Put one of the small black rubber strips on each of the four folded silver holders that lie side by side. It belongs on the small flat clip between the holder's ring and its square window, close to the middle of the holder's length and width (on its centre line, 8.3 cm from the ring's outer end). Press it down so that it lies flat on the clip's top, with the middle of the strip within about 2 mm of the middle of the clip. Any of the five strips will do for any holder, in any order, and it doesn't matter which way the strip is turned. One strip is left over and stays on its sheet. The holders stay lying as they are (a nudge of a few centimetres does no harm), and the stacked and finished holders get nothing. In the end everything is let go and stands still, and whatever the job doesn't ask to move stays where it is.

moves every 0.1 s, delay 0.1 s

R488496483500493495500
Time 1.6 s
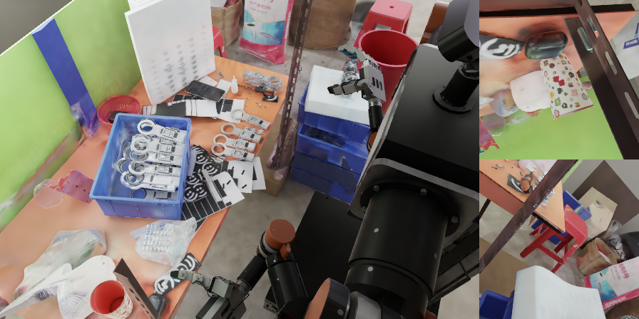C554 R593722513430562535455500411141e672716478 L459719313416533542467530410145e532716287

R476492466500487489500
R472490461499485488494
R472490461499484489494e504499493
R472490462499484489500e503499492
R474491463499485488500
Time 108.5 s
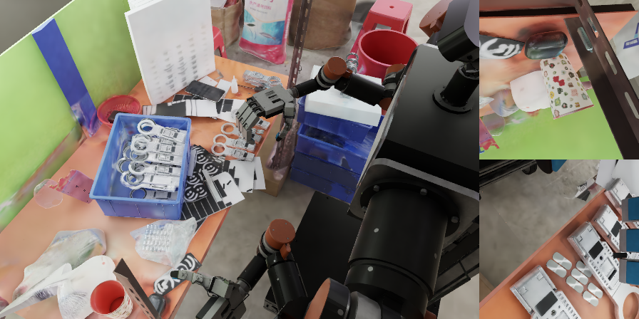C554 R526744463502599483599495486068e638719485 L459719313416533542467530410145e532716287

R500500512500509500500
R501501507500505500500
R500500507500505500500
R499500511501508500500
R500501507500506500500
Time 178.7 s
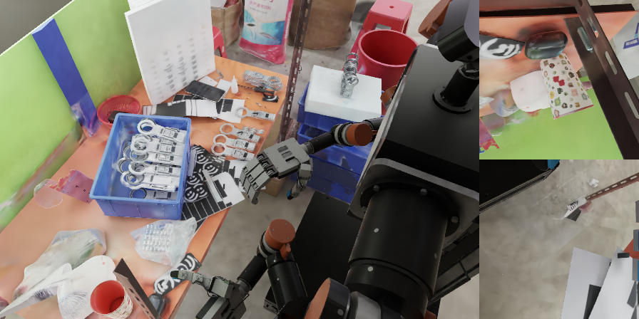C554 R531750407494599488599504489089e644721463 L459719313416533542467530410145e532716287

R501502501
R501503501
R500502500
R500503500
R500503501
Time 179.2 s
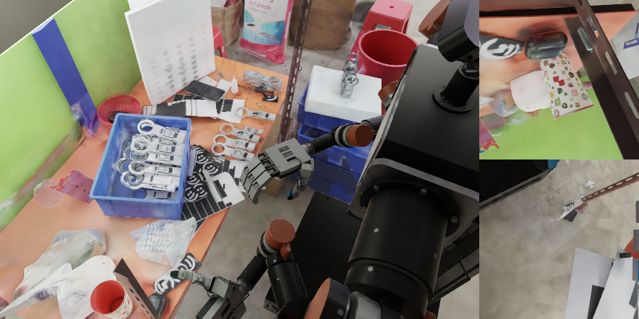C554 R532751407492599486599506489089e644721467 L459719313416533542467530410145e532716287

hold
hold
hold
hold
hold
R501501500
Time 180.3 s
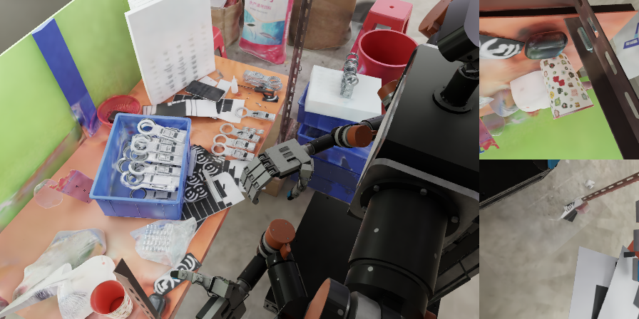C554 R532752407492599486599506489089e644721468 L459719313416533542467530410145e532716287

R501503500
hold
hold
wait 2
R500498500
R500497500
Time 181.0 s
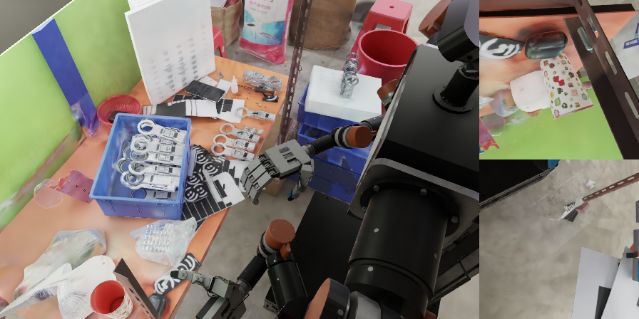C554 R532753407492599486599506489089e644722469 L459719313416533542467530410145e532716287

R499498501
hold
R500501500
hold
R500502500
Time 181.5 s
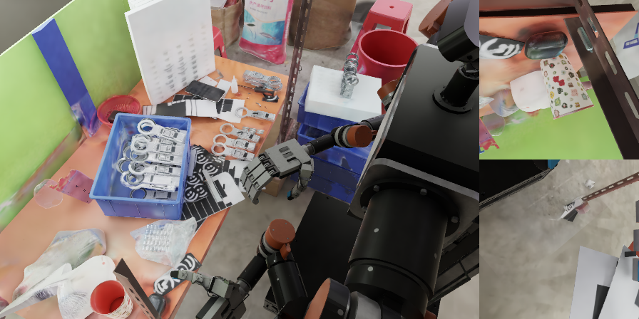C554 R532752407492599486599506489089e644722469 L459719313416533542467530410145e532716287

R500502500
hold
hold
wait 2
R500498500
R500496500
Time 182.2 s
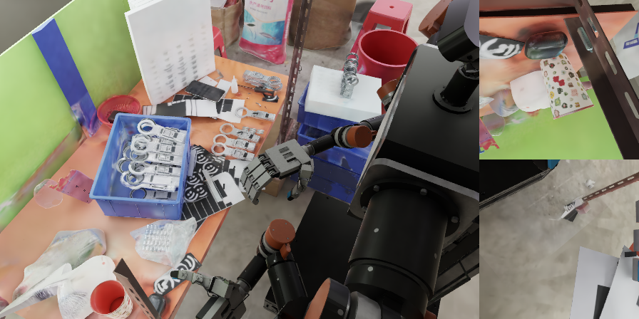C554 R532752407492599486599506489089e644722469 L459719313416533542467530410145e532716287

R500497500
R501499499
R501500500
hold
hold
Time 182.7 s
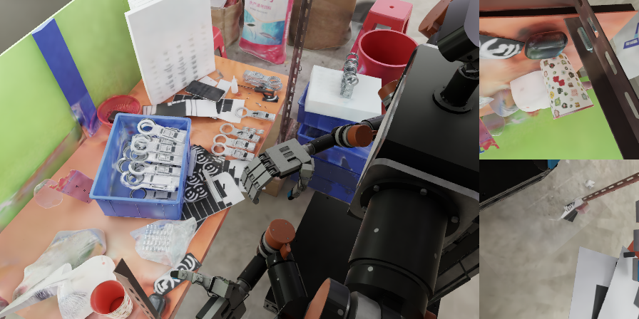C554 R532752407492599486599506489089e644722468 L459719313416533542467530410145e532716287

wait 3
R500501500
R500502500
hold
R500502500
R500502500
R500502500
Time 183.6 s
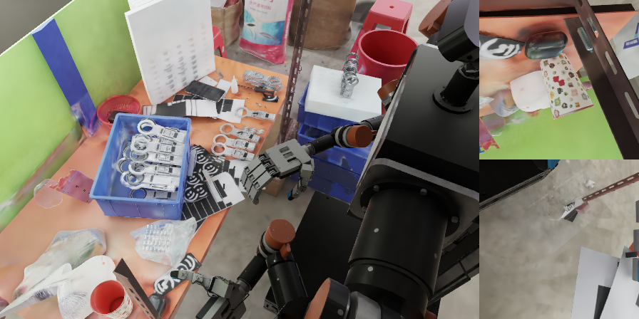C554 R532752407492599486599506489089e644722469 L459719313416533542467530410145e532716287

hold
hold
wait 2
R498500499500500500494
R496499498500500500494
R495499497
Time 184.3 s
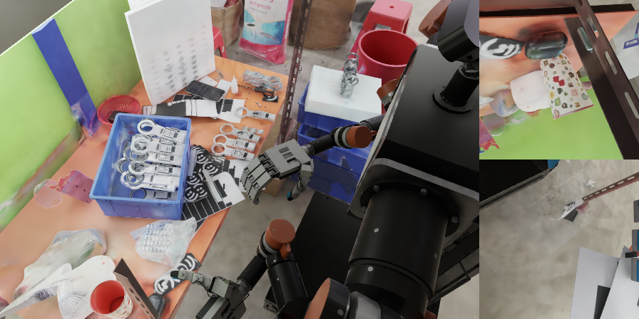C554 R532753407493599486599506489084e643721469 L459719313416533542467530410145e532716287

R496499498
R497499499
R497499499500500500494
R497500499500500500494
R498500499
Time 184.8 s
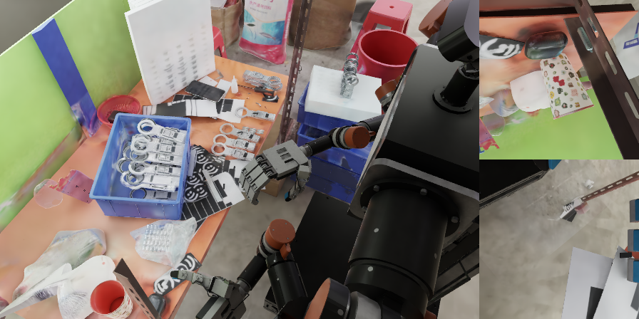C554 R529752406493599486599506489075e641721468 L459719313416533542467530410145e532716287

R498499498
R497499498
R497500499
hold
R499500499500500500494
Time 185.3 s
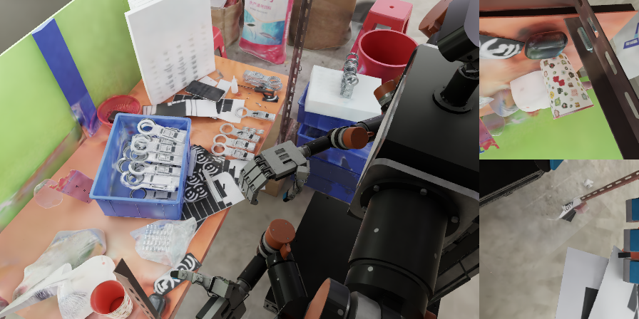C554 R528752406493599486599506489075e640721467 L459719313416533542467530410145e532716287

R498500499500500500494
R498500499
R498499499
R498499499
R500500500
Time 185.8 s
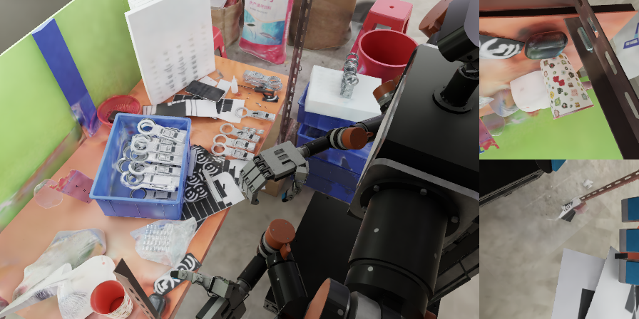C554 R527752405493599486599506489068e640721467 L459719313416533542467530410145e532716287

R500500500
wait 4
R503500502500500500508
R507500504500500500508
R508501504500500500511
R507501503500500500509
R507501503500500500511
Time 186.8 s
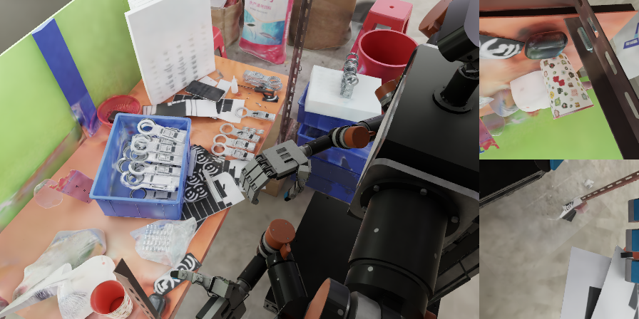C554 R530752406492599486599506489081e642721468 L459719313416533542467530410145e532716287

R507501503500500500508
R504497502500500500505
R501494501
R499491496498503499500
R499490492497505498500
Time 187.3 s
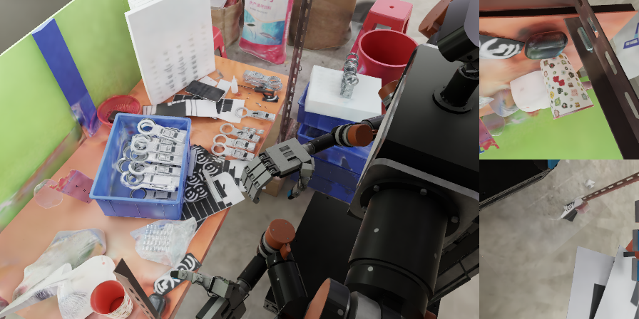C554 R532750407492599486599506487088e645721465 L459719313416533542467530410145e532716287

R499490490497506497500
R499493493498504498500
R500494491497504498500
R499494489497506497500
R499494487497507497500
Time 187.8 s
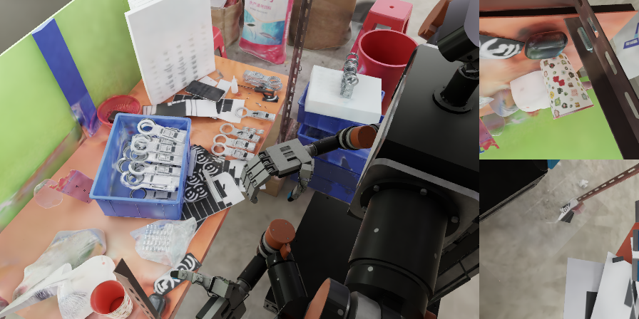C554 R531746403495598483598502479088e648718451 L459719313416533542467530410145e532716287

R499494487497507498500
R500496492498504498500
R499498492498503498500
R498498491498505499500
R499497491497505499500
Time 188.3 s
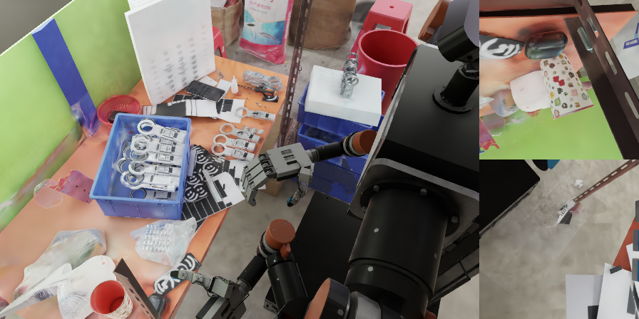C554 R530744397496598479595497468088e650712437 L459719313416533542467530410145e532716287

R500498492496503500500
R500500496
hold
hold
hold
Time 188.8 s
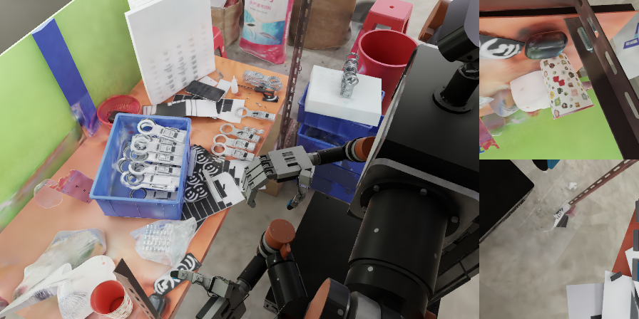C554 R530744396495597476594496466089e651711436 L459719313416533542467530410145e532716287

hold
R502500501500497499500
R504501502500495498500
R504501503500495499500
R504500502500495499500
R502500502501497499500
R501501502500498499500
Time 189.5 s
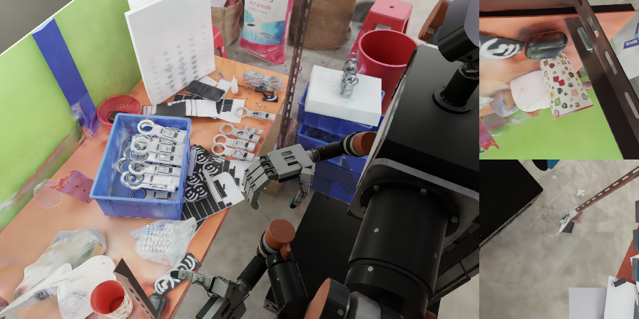C554 R532744396500597476596494474089e650713439 L459719313416533542467530410145e532716287

R502501502500497499500
R502501503500497499500
R501501503500498499500
R501501502500498500500
R501500502500497500500e497505511
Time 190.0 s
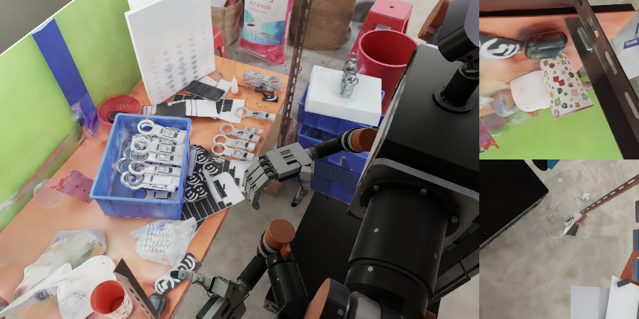C554 R533744397503597475597492479089e649715442 L459719313416533542467530410145e532716287

R502501502
R501501502501498499500
R502501502500497499500
R500500502e498504509
R500501501
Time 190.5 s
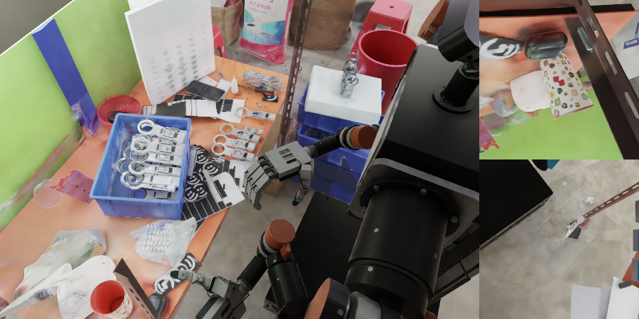C554 R534745398505597475598491483089e648716446 L459719313416533542467530410145e532716287

R501502501
R501502501
R500502501500499500500
R500502501
R500502501
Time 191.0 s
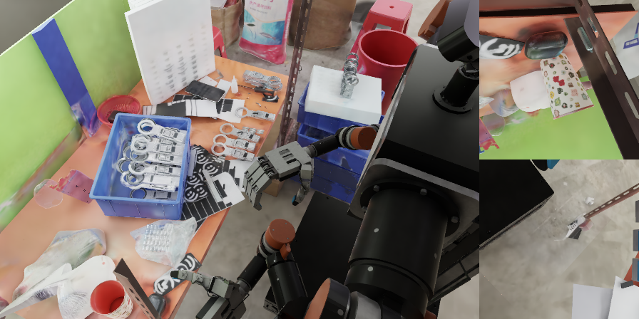C554 R534746398505597476598491484089e647717448 L459719313416533542467530410145e532716287

hold
hold
hold
R500502500
R500503500
R500503500
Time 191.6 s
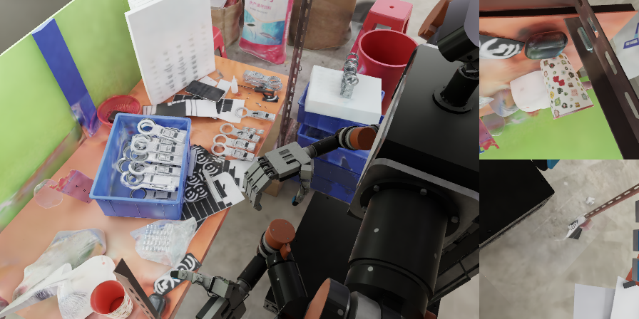C554 R534747398505597476598491484089e647717449 L459719313416533542467530410145e532716287

R500504500
R500503501
R500501503
R501500503
R501500503
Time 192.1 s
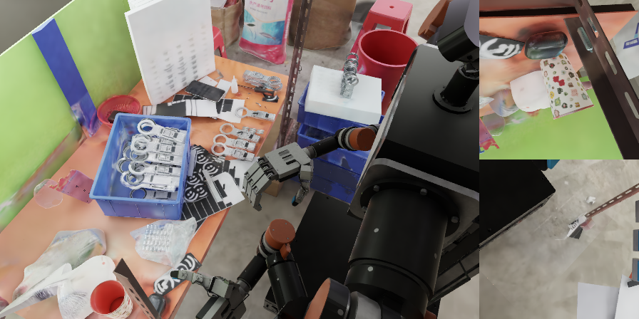C554 R534748399505597476598491484089e647718450 L459719313416533542467530410145e532716287

R500500503
R500500502
R500500502
R500500502
R500500502
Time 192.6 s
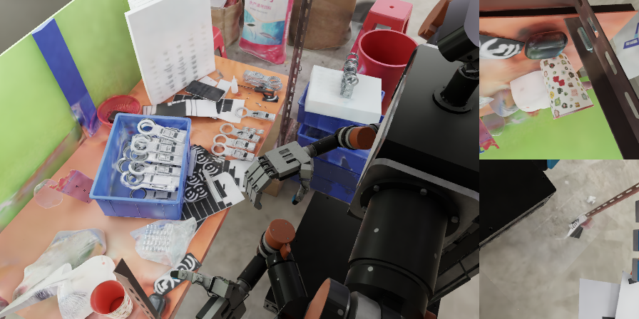C554 R534748400505597476598491484089e647718451 L459719313416533542467530410145e532716287

R500500503
R501500503
hold
R500500501
R500500502
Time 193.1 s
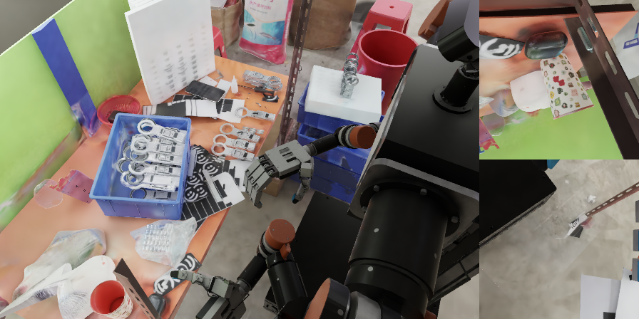C554 R535748401505597476598491484089e648718452 L459719313416533542467530410145e532716287

R500500503
R500500503
R500500503
hold
hold
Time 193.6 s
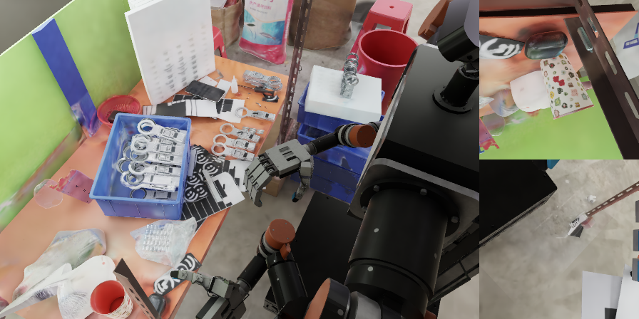C554 R535748403505597476598491484089e648719453 L459719313416533542467530410145e532716287

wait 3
R500498499
R500496497
R500497496
R499499496
R499500496
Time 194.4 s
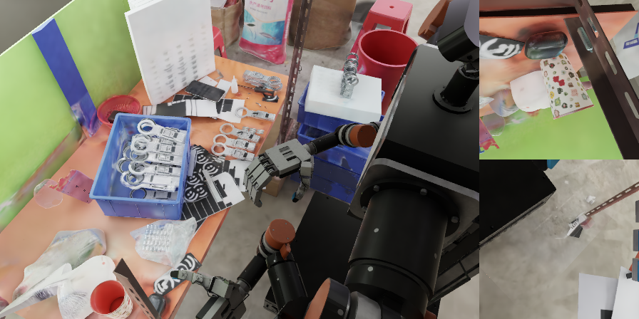C554 R534747401505597476598491484089e648718451 L459719313416533542467530410145e532716287

R500500496
R500500496
R500500497
R500500497
R500501497
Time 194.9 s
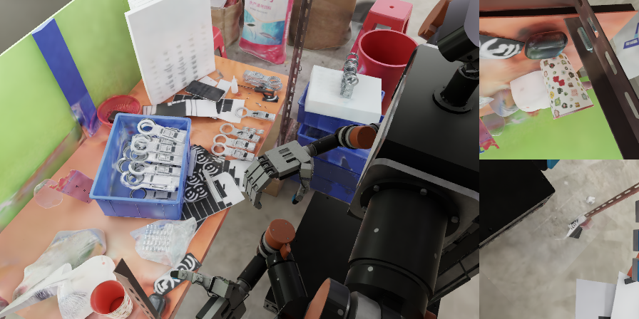C554 R534746400505597476598491484089e647718450 L459719313416533542467530410145e532716287

R500501497
R500500497
hold
R500501500
R500502500
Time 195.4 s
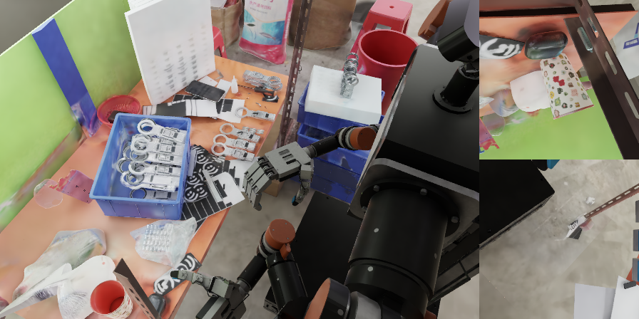C554 R534747399505597476598491484089e647718449 L459719313416533542467530410145e532716287

R500503500
hold
hold
R500502500
R500503500
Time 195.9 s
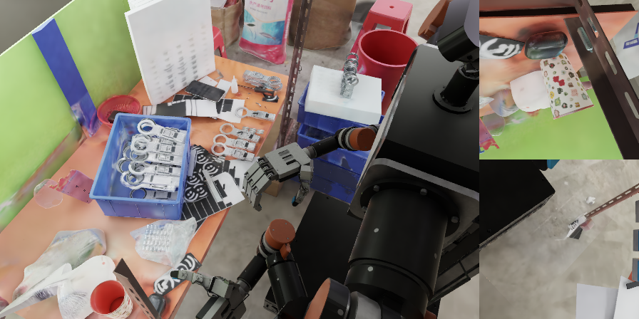C554 R534748399505597476598491484089e647718450 L459719313416533542467530410145e532716287

hold
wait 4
R500500501
R500500502
R500500502
R500500502
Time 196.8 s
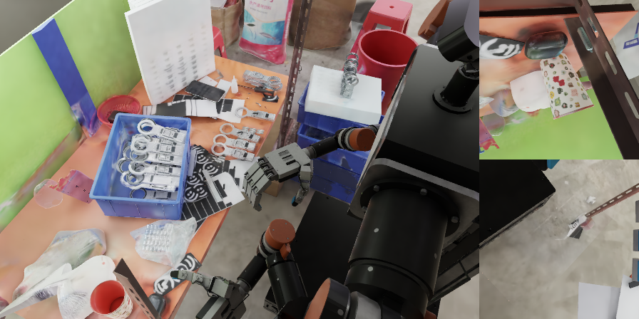C554 R534748399505597476598491484089e647718451 L459719313416533542467530410145e532716287

R500500502
R501500502
R501500503
R500500502
hold
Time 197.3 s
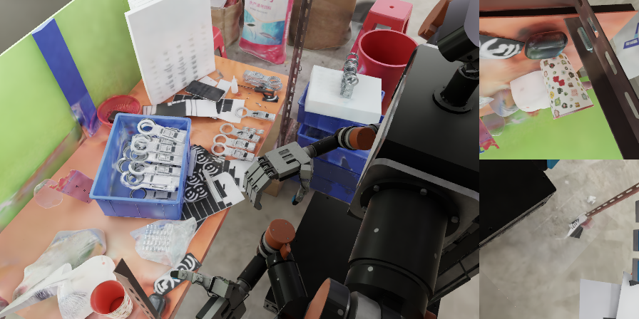C554 R534748400505597476598491484089e647718452 L459719313416533542467530410145e532716287

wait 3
R500500502
R500500503
R500500502
R500500502
R500500502
R500500503
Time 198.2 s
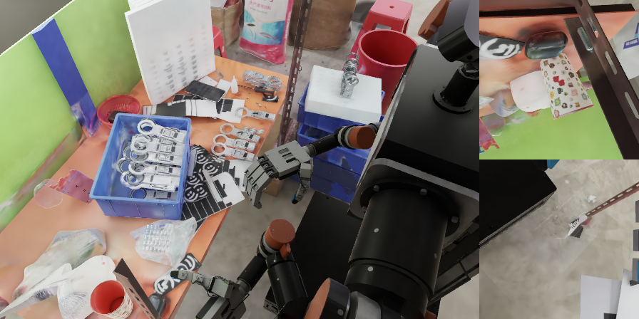C554 R534748401505597476598491484089e647719453 L459719313416533542467530410145e532716287

R500499503
R500500502
hold
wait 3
R500499502
R500499504
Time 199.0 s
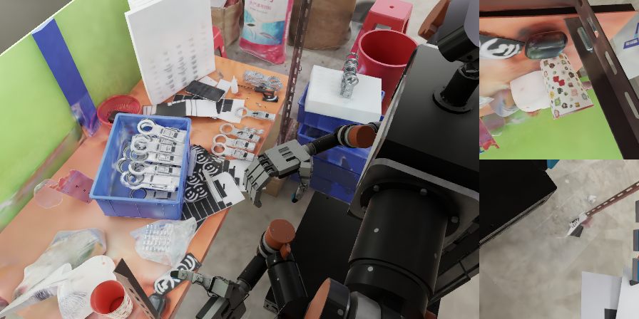C554 R534748402505597476598491484089e647719454 L459719313416533542467530410145e532716287

R500500506
R501500507
R501500506
R500500506
R500500504
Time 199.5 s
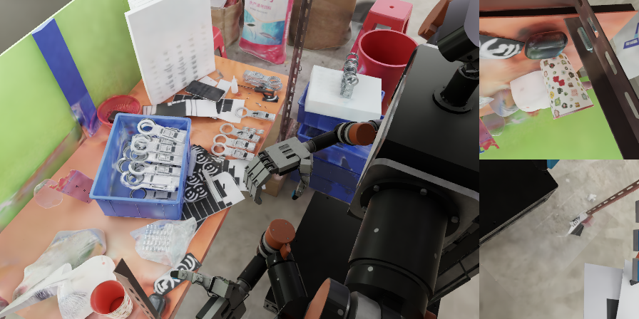C554 R535748405505597476598491484089e648719455 L459719313416533542467530410145e532716287

hold
R500497499
R500494498
R497496503502499501500
R493499507504499501500
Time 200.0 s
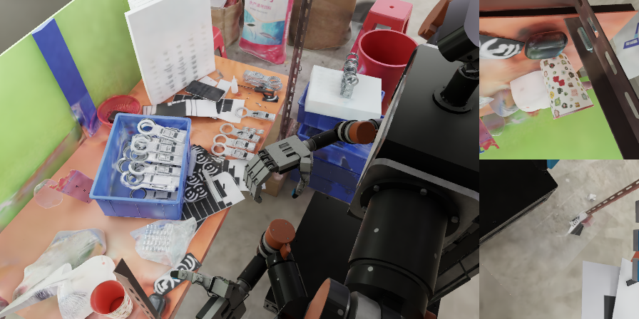C554 R534746406504597477598492484089e647719456 L459719313416533542467530410145e532716287

R492500508504499502500
R495499505
R496501505502499501500
R495502505503499501500
R494502505
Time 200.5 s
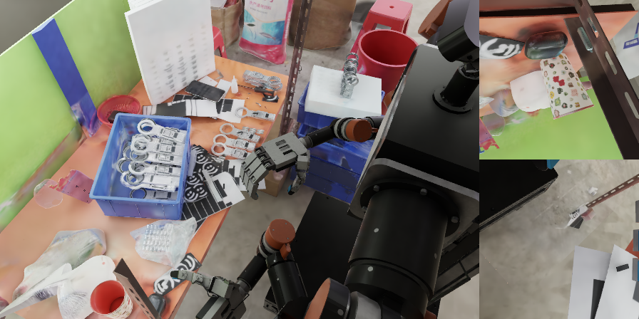C554 R531747409503598482599495486089e645720458 L459719313416533542467530410145e532716287

R495501505502500501500
R496501505502500501500
R496502504502499501500
R496501504
R497501503
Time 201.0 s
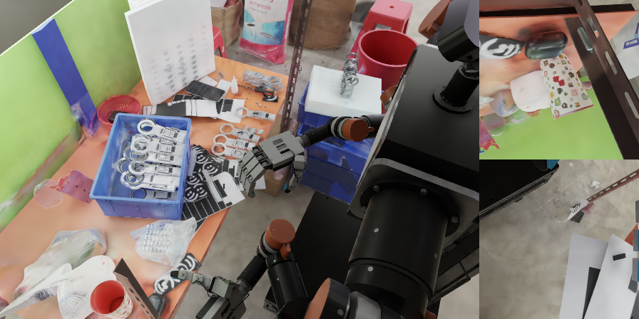C554 R529747412501599485599497486089e642720461 L459719313416533542467530410145e532716287

R498501502501500500500
R498501502502500501500
R498501502
R498502502
R498502502501500500500
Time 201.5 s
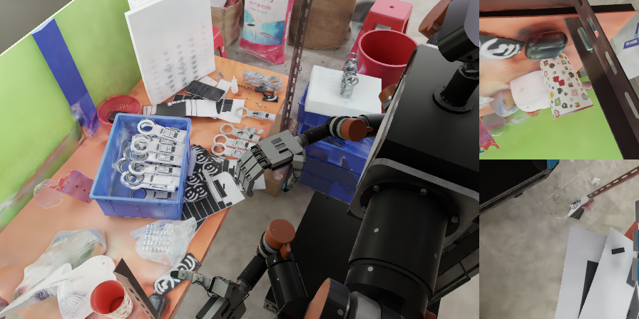C554 R528748413500599487599498486089e641720462 L459719313416533542467530410145e532716287

R498501502502499501500
R498501502
R498501502
R498501502
R499501502501500500500
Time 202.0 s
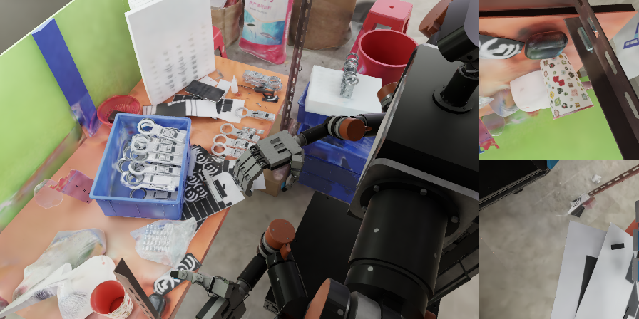C554 R527749414500599489599499487089e640720464 L459719313416533542467530410145e532716287

R499501502
hold
R499501501
R499502501501500501500
R499502501
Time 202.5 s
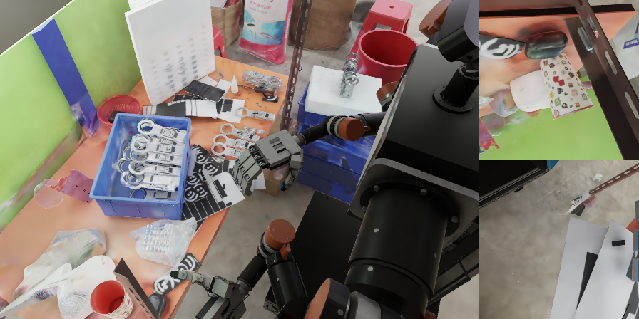C554 R526749414499599490599500487089e639720465 L459719313416533542467530410145e532716287

R499502501
R499502501
hold
hold
hold
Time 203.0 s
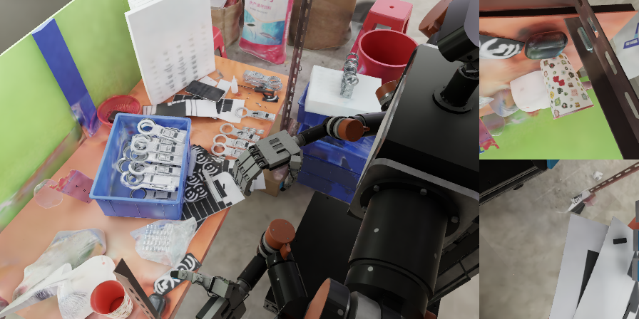C554 R526750415499600490599500487089e639720466 L459719313416533542467530410145e532716287

hold
R500501500
R500503500
R500504500
R500503500
hold
R501501500
R502501501
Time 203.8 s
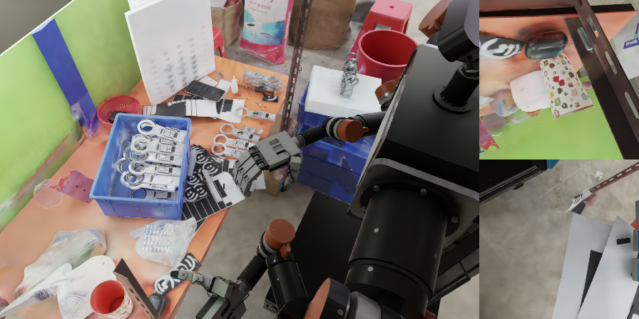C554 R526751415499600490599500487089e639720466 L459719313416533542467530410145e532716287

hold
R502500501
R502500501
R502500501
R502500501
